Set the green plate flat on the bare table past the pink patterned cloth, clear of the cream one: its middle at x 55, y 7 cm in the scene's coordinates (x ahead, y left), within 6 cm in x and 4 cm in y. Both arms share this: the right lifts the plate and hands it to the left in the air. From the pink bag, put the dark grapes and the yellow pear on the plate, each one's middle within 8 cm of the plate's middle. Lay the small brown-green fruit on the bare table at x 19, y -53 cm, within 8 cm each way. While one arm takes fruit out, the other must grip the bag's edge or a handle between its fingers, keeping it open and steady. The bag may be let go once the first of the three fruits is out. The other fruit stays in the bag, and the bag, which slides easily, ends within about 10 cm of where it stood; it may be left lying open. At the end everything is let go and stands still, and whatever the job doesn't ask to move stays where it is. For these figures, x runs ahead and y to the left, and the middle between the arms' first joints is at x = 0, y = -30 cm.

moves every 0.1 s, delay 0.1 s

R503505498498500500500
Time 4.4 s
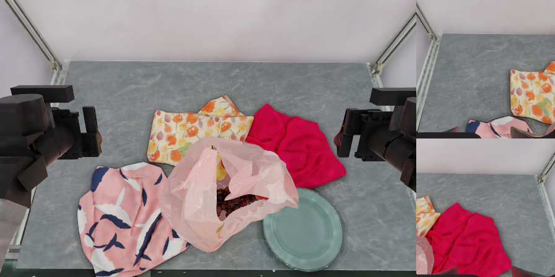C564 R580639319498567574600501502074 L428639320499568574600500501073

R506510496496500500500
R514522490491500500500
R521535484485500501500
R528552473478499502491
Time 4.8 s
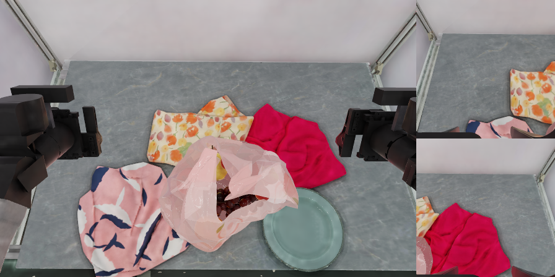C564 R582639319499567574600501500074 L428639320499568574600500501073

R529569463471497504491
R527581451465496508493
R522583443463495511500
R515576437465495516491
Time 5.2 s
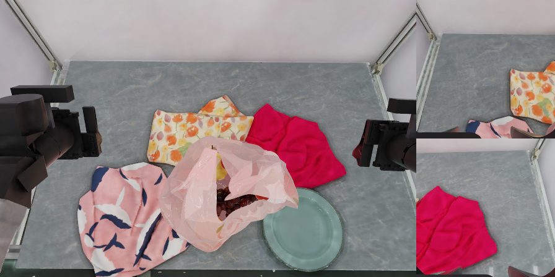C564 R594652313499579561600504496060 L428639320499568574600500501073

R509569433467495520500
R502562428470496525490
R495557425472497529500
R485548424476498534489
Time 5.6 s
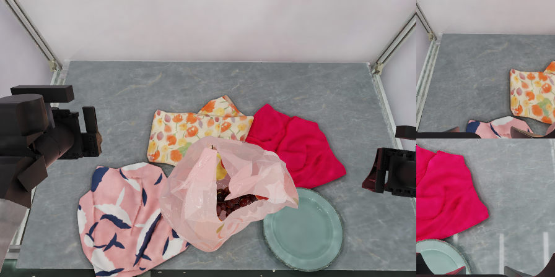C564 R603669298487591539598518492049 L428639320499568574600500501073

R477539426480500538500
R470528433485502541489
R464519439490505542500
R462509451494506539490
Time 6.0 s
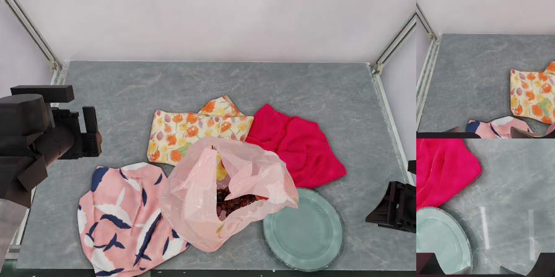C564 R603681279461588527588544481035 L428639320499568574600500501073

R461502459497507536500
R465497472499505530500
R470496479500504524500
R475496486500501518500
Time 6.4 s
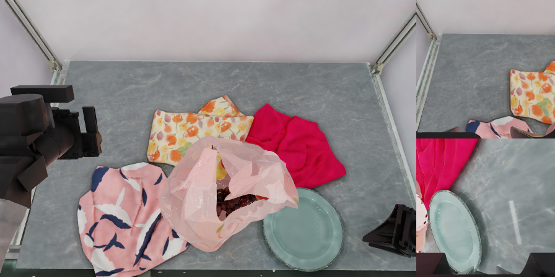C564 R598683269442575530571565474031 L428639320499568574600500501073

R479496489499501514500
R481497490498500512500
R482497490497500511500
R482498490496501511500
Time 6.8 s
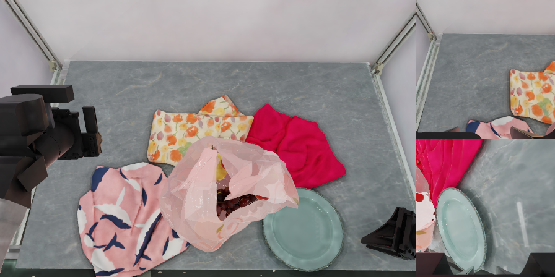C564 R597682268438572532568569476031 L428639320499568574600500501073

R482498490496501510500
R485498491496501509500
R491498495498500505500
R497499499
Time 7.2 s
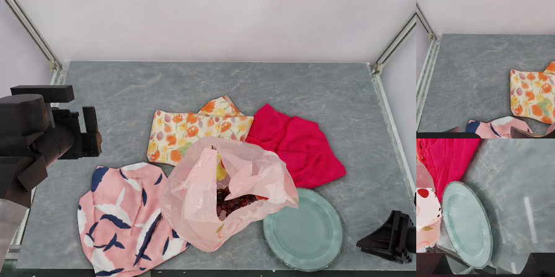C564 R593682266433568530562574473031 L428639320499568574600500501073

hold
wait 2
R499506501
R498511503500500501500
R495522506
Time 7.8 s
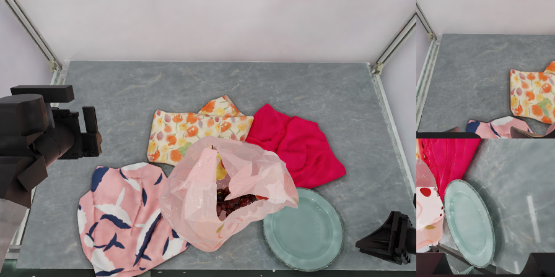C564 R591682265431566530560575472031 L428639320499568574600500501073

R497528510502500500500
R500527511503500497500
R502524514504500496500
R501522515504501495500
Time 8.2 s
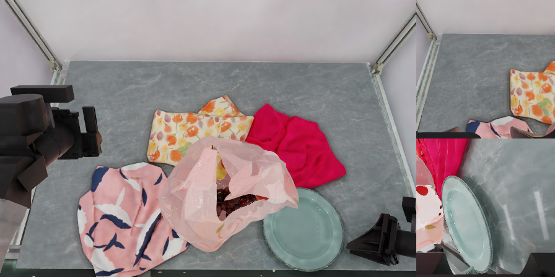C564 R588687265427562529556578471031 L428639320499568574600500501073

R500520514503501496500
R499516513503501496500
R499512513503501495500
R498509513502501495500
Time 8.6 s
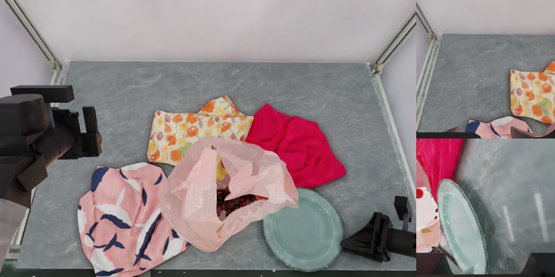C564 R586691267428562530556578472031 L428639320499568574600500501073

R498507512502501496500
R499505512502501495500
R500504512503501495500
R501503511503501495469
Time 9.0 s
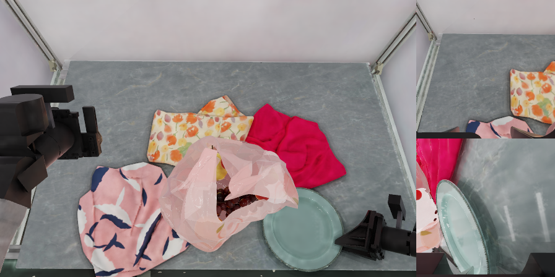C564 R584693268427562529555579471031 L428639320499568574600500501073

R504503511504501494469
R506502510504501494484
R506503509503501494491
R507503509503500494491
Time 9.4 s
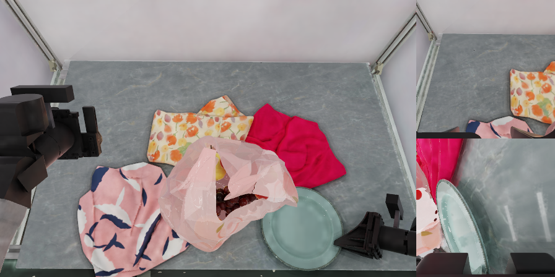C564 R583693269427562529555579471009 L428639320499568574600500501073

R507503509504500494491
R507503509504500495491
R507504507503501495491
R506504506502501496491
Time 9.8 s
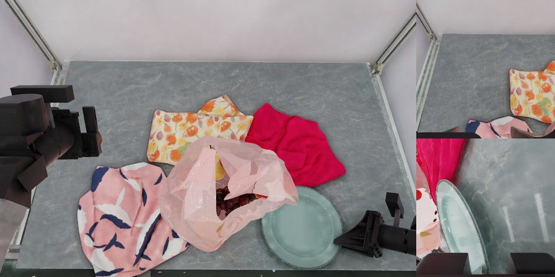C564 R583692269428563530556578472009 L428639320499568574600500501073

R505503504502500497491
R504503502
R503502501
R503502501
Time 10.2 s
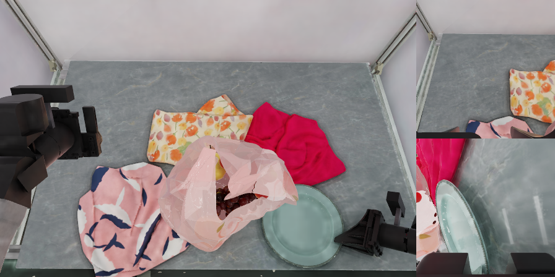C564 R583692270429563531557578472009 L428639320499568574600500501073

R503502500
R502502500
R502502500
R502501500
R502501500
R502501500
R502501500
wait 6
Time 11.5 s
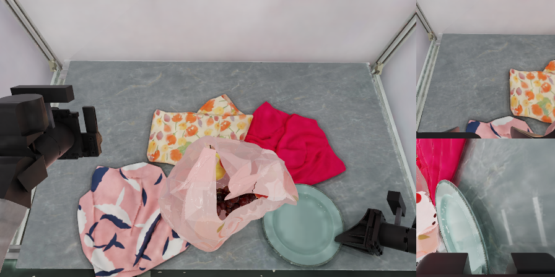C564 R584693271430563532557577473009 L428639320499568574600500501073

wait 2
R500496498500501501491 L502500501500500499500
R501491498501501503491 L503500503501500498500
R503478496502503506491 L507500507501499494500
R506467495503505509491 L511500510502498491500
R504452492504509513491 L517501514502498487500
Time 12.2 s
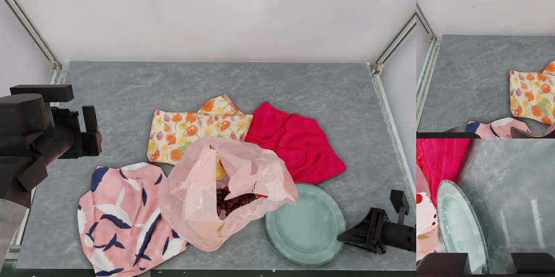C564 R587692272431564534559577475009 L429638320500567574600499502073

R499441490504511517492 L522502518503499484500
R493434492504516518493 L526504520502499482500
R490430496505520519494 L528504521502499481500
R488432501505524518495 L529505520501500481500
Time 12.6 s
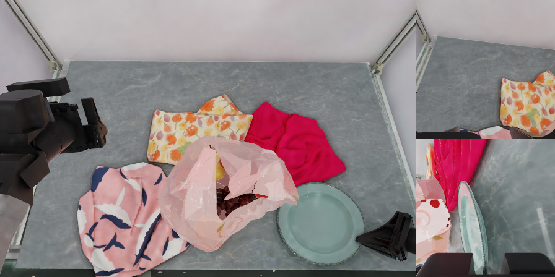C564 R593681270433559545553580473004 L432637325505563577599487505073

R489434506505527518500 L530504519501500481500
R489437512505528518500 L530504518500501481500
R489437517505530519500 L530504517500501480500
R488441522505529520497 L530504517500501480500
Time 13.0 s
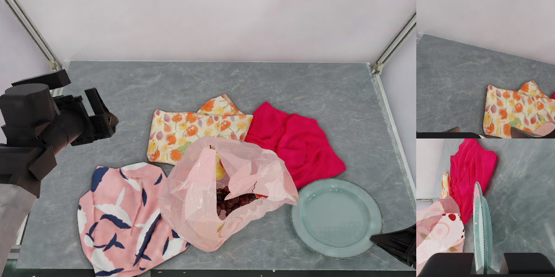C564 R596670270444556561548582468004 L439637330513559579596472506073

R488444525505528521497 L530503516500501480500
R486450528505524521497 L530504515499502481500
R487456532506521520497 L530506514498502481500
R486462534507517518497 L530507513497502481500
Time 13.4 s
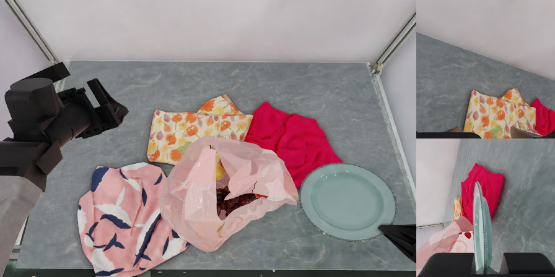C564 R596659276458553573537584461004 L445635334521554581590456505073

R484466535507514518497 L530507512496502480500
R483470533507512519497 L529506510496503480500
R482473531507511519497 L528506510496503481500
R482475530506510519497 L528506509496503481500
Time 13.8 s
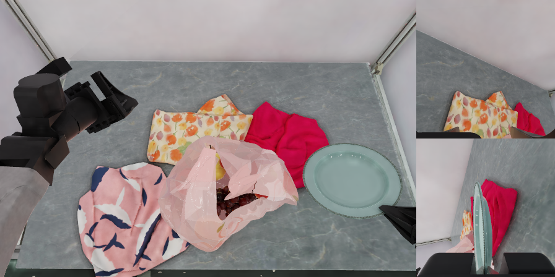C564 R595653285466549580532586460004 L451634338530549582581442505073

R482475530506509518497 L529507508495504481500
R483475533506509517497 L529508507494504481495
R485477536504510516497 L528509506493504482495
R485476542504512515497 L528509505493504482500
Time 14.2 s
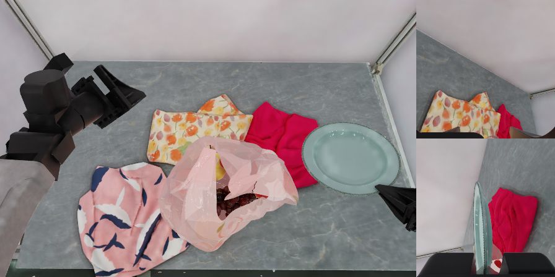C564 R592647296470542585524590464004 L457632341538544581571430504068

R485475547504513514497 L527508505493505482500
R480476551505511513497 L526507504493505482500
R477477554505508512497 L526508504493505482500
R470483556504502512497 L526508503492505482500
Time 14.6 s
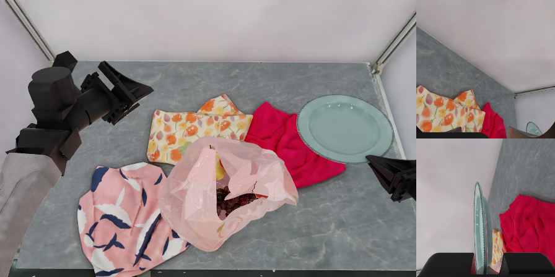C564 R586640312474536590517593468004 L462631344546539580560420505067

R465484557503498510497 L526509502492506482500
R459479556505493508497 L525510501491506483500
R455472555508489507497 L524511500490506483500
R452473552509486506497 L524512499490507484500
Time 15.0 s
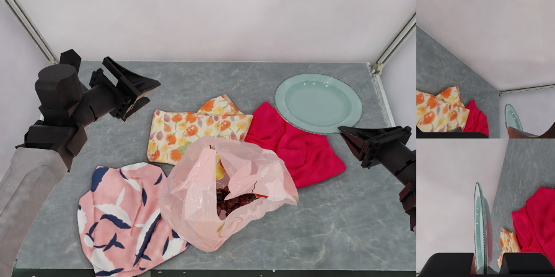C564 R574640330467535588513594468004 L468628345554533577547412505067

R449476549508485506497 L524512498490507484500
R443480541506482506497 L523512498489507484500
R438482534504481506497 L523512497489507484500
R432485524503478505497 L522513496488507485500
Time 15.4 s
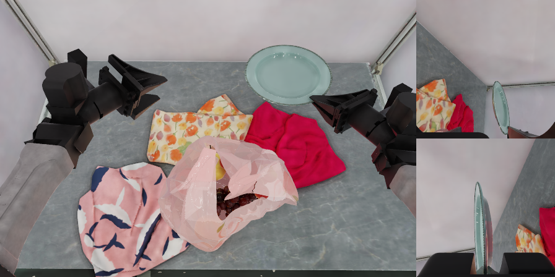C564 R558636348454528584515596476004 L473627346561528574535407507067

R428488516501476505497 L521514496488508485500
R431491508499476505497 L521516498489507487500
R436494503498476505497 L522518500489507488500
R452496497497481504497 L523520504490506491500
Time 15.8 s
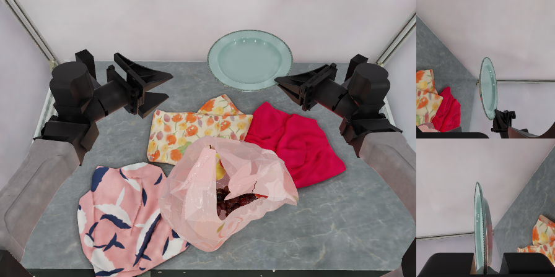C564 R537633358438524575518597484004 L477625347567523570523403510067

R464499494495484503497 L524520507491505494500
R479501490494488502497 L524519511493504496500
R487502488494491502497 L524514514495503497500
R492505486493492502497 L525510518498502497500
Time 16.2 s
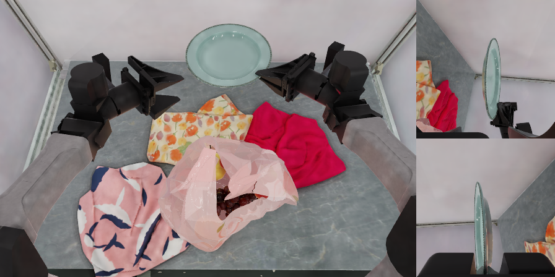C564 R528632360431521569518598488004 L483630349571525566519403516067

R492506486493493502497 L524510520
R492506486493493502497 L522512521
R492506486493493502497 L520514520497499499500
R493506487494494501497 L515513517497498500500
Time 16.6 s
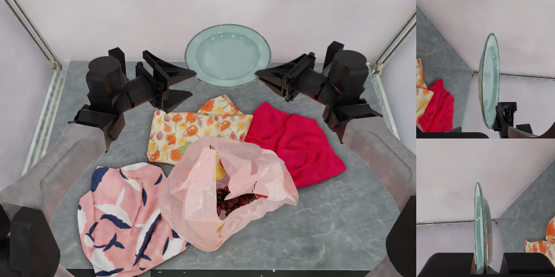C564 R528632360430522568518598487004 L490631353574523564518403514067

R494504490495495501497 L512512514497498500500
R496503493497497501497 L508511510497498500500
R498501496 L505511508497498500500
L504512507496498500500
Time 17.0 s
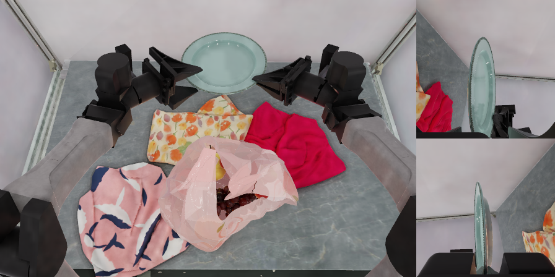C564 R526633357426524563518597484004 L493631355573522564518403514067

L504512506496499500500
L504512506496499500500
L504513506496499500500
L504513504496499500500
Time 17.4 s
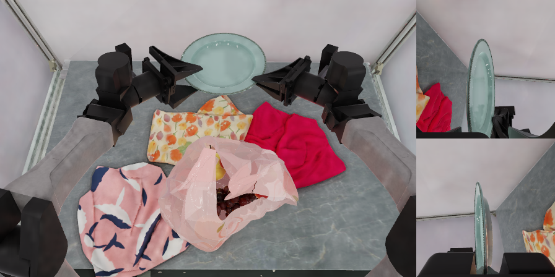C564 R526633357426524563518597484004 L493631356573523565518403514067

L503509502
L501503500
hold
hold
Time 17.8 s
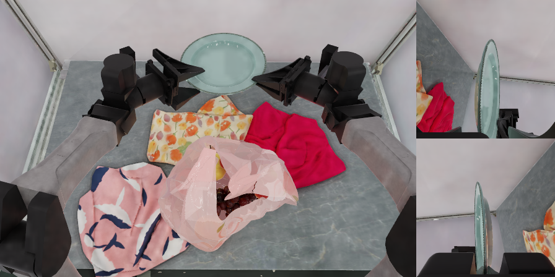C564 R526633357426524563517597484004 L494634357573524564518403517067

hold
L499502500500500500485
L500504500500500500485
L500506500500500500481
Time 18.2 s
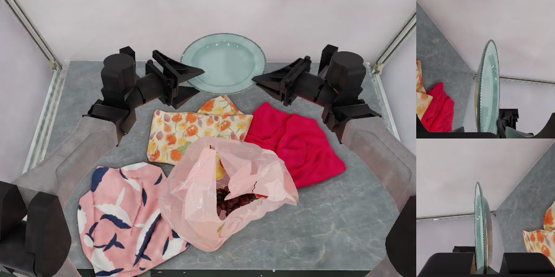C564 R526633357426524563517597483004 L494634357573524564517403517052

L500508500
R501498501 L500508500500500500460
R501498501 L500509500500500500466
R501498501 L500509500499500500473
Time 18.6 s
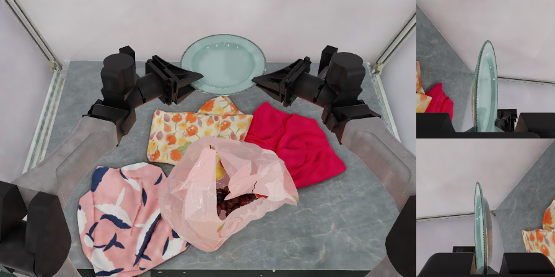C564 R526633357426524563517597483004 L494634358572524565517403517017

L501507497500501500494
L501505497500502500494
L501505497500502500494
L501505497
R500499500500500499540 L501505497
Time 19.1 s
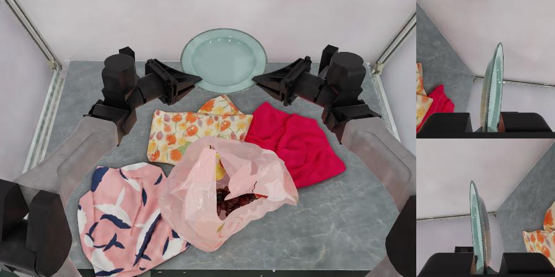C564 R526633357426524563517597483004 L494635358571524566517403517006

R500499500500500500540 L501505497
R500499500500500500540 L501504497
R500499500500500500518 L501497498
L501492498503501499494
